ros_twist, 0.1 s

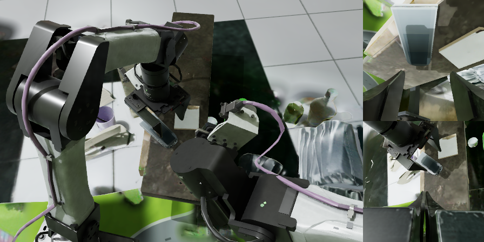R 188 52 176, 86 35 -37, 14 -86 -49, 0. L 311 126 51, 4 2 -100, 83 -55 2, 66. Camera -120 0 701, 56 12 -82, 21 -98 0

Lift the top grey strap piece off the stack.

right_twist: {linear: {x: 0.000, y: 0.000, z: 0.000}, angular: {x: 0.00, y: 0.00, z: 0.00}}
right_gripper: {position: 0.000}
left_twist: {linear: {x: -0.034, y: 0.033, z: -0.010}, angular: {x: 0.09, y: -0.27, z: -0.09}}
left_gripper: {position: 0.066}
